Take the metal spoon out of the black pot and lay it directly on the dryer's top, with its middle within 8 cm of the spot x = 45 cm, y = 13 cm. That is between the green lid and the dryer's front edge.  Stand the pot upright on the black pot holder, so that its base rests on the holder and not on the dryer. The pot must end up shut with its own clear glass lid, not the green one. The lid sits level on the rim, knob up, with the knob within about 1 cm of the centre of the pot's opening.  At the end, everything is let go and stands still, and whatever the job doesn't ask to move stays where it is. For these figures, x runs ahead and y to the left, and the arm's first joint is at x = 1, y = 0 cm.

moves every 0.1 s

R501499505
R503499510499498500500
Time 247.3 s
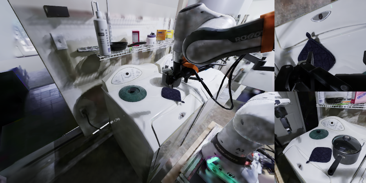C535 R561574369521596520408527470088e627491269

R506497523498496501500
R510496537497494502500
R513494547497493502500
R513493553496493502500
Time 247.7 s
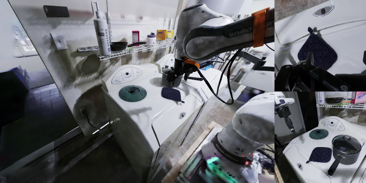C535 R564574377518597519409524465088e626489272

R512493553496492501500
R511493553496492501500
R511493554496491501500
R511492555496491501500
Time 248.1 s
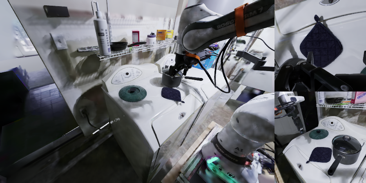C535 R568573391514598516411520458088e622484281

R508494542497493501500
R508494542497494501500
R509494545498493501500
R511492550498492501500
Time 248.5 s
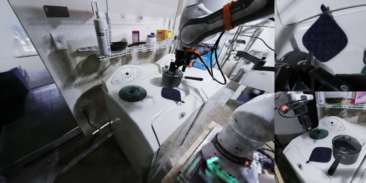C535 R570571402511598513414516452088e619482289

R510494541498494500500
R511494543498493500500
R510494546497493500500
R512493551497492501500
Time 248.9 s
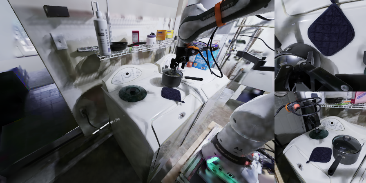C535 R573570411510599512416514448088e616480297

R509494541498494501500
R509495542497494501500
R508495544496493502500
R509493549496492503500
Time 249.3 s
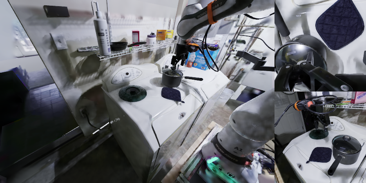C535 R576569423508599511419513442088e613479306

R507494539496494502500
R508495540495494502500
R508494540495493502500
R510493546494492502500
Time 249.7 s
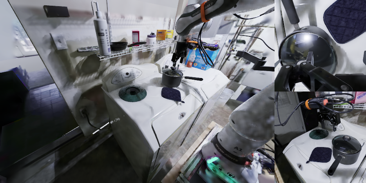C535 R579568436505599509423509437088e610480317

R508494536495494502500
R509494539495494502500
R508494539495494502500
R508493541495493502500
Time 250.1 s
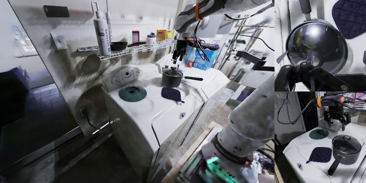C535 R582567446503600506427506432088e606482327

R507494535495494502500
R506495532496495502500
R505495528496496501500
R504495524497496501500
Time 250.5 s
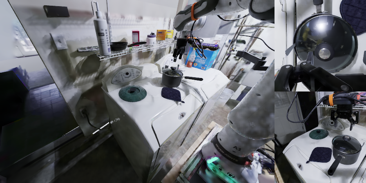C535 R585566455502600503430504429088e604485335

R503495521497496501500
R503495517497497502500
R503495514497497502500
R503495513497497502500
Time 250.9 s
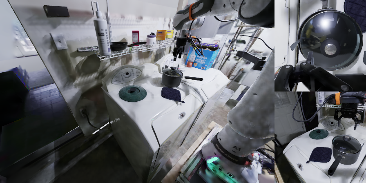C535 R585566459502600502431503428088e603486340

R503495512498497501500
R502496512498498501500
R502496510498498501500
R501497508498498501500
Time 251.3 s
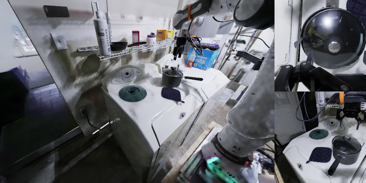C535 R586566462501600502432502426088e602488342

R501497505
R500497503
R500497502
R500497502
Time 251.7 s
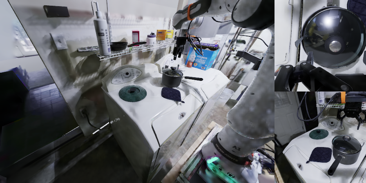C535 R586566462501600501433502426088e602488344

R501497502
R501498502
hold
hold
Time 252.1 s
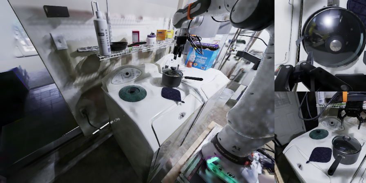C535 R586565463501600500433500425088e602489345

hold
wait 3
R498506499500500501500
R496513499499500502500
R493527498498500503492
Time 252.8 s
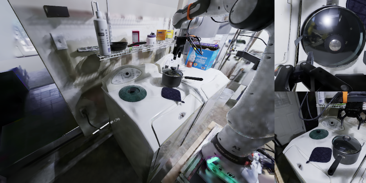C535 R585566463499600499433499425087e601489345

R492540498498500504492
R493538499499500504495
R493542501500500504500
R492543500501500504500
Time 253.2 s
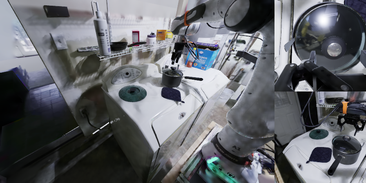C535 R583577463496600495434494426080e601491348

R494533500502500503500
R495530499502500502500
R497527499
R497522499
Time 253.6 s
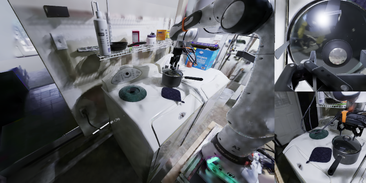C535 R582586463494600495434492426080e600492350

R498518499
R498512500
R498507500
R498504500502500501460
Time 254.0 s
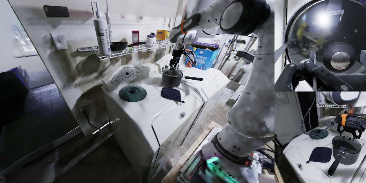C535 R582589463494600494434492426078e600493351

R498503500502500501460
R498503500502500501460
R499502499502500501460
R499502497501500501460
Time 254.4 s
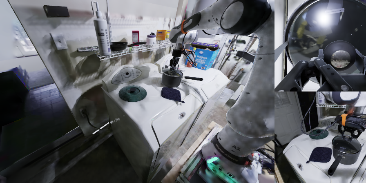C535 R582589463494600496434492426054e600493351

R500503497501500501460
R500503497501500501460
R500503497501500500460
R500503497
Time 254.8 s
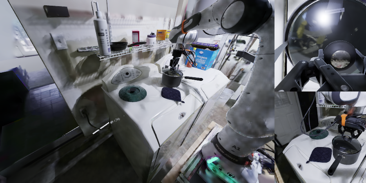C535 R582589463493600496434493426054e600493350

R500503497
R500503497
R500503497
R499498496
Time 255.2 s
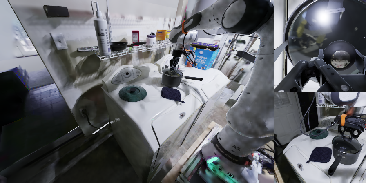C535 R582589463493600497434493426054e600492350

R498493495
R494481494500500497490
R489469493501500495490
R487464493502500493490
R487460494502501492490
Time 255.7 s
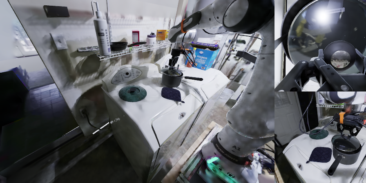C535 R578586463495600499435496424054e600491348

R493465495501502494490
R499473496501502495490
R504479499500503496490
R506483499500503496490
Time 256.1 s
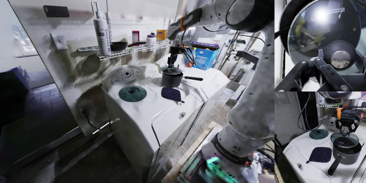C535 R576583462497600500435498424054e599490346

R506484499499502496490
R506484499499502497490
R504484500500502497490
R502487501
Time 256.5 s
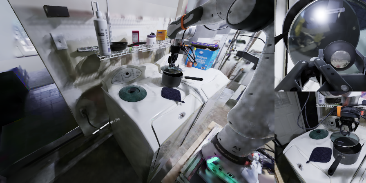C535 R577580461499600500433499425054e600490346

R501492501
R500498501
R500502501
R500503501
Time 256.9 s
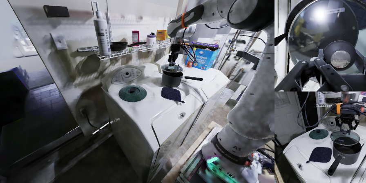C535 R577578461500600500433500426054e600490345

R500503501
R500503501
R500503501
R500503501
R500502501
R499501501
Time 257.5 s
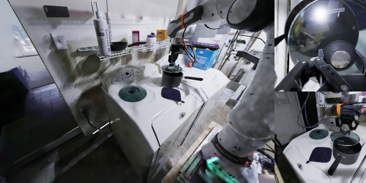C535 R578578461501600500433500426054e599490345

R499500502
R500500502
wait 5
R493500501
R486500501
R471500501
R459500501500499501490
